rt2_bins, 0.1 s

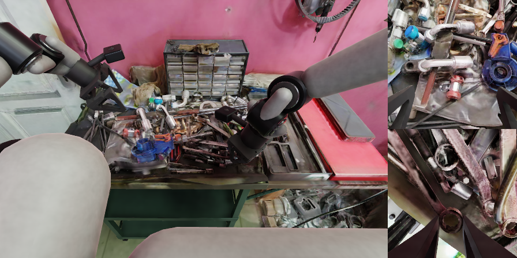R 376 -56 84, 13 21 -97, 67 -74 -7, 25. L 495 266 188, 20 -54 -82, -94 -34 0, 89. Base. Camera 65 61 505, 70 0 -71, 1 -100 0

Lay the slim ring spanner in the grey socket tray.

0 127 128 128 128 129 128 255 128 128 128 128 128 128 2 128 128 128
